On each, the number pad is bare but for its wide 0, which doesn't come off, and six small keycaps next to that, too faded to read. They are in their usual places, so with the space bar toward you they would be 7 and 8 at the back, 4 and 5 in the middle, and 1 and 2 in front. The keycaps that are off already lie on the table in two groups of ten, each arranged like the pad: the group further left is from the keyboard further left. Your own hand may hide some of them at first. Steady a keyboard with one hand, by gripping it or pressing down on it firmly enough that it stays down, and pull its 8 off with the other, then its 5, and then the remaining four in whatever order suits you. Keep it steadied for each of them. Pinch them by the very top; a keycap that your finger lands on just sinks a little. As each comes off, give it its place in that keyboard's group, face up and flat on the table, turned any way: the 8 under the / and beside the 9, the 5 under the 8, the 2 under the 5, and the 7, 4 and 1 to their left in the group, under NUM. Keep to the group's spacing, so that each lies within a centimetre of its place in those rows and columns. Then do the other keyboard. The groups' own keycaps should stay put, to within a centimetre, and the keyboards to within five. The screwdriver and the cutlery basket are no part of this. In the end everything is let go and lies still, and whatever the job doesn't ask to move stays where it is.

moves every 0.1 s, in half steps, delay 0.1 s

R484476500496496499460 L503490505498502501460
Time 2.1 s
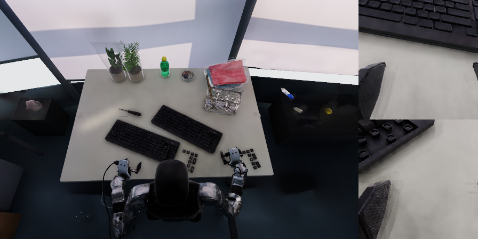C562 R575778350480548585595488529082e565747269 L442772329526546585596487477082e445746248

R465450500495490497460 L506480512497502503460
R452432501493486496462 L509470514495504503460
R465450502496490499482 L506476510497502503460
R452470501494488499493 L507486514495504503463
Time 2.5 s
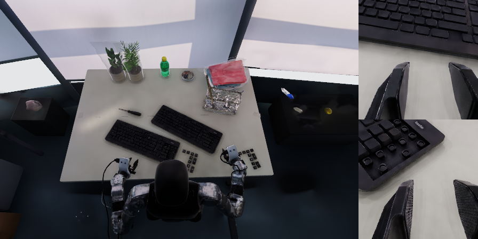C562 R570770350476551583593487535034e567745269 L443770331527548583596488475028e442746251

R436482500490484498500 L510490521495504505480
R426482499489480495500 L511490523494506507500
R420492498487478495500 L516498520490506506500
R417500497485476494500 L518502521490506506500
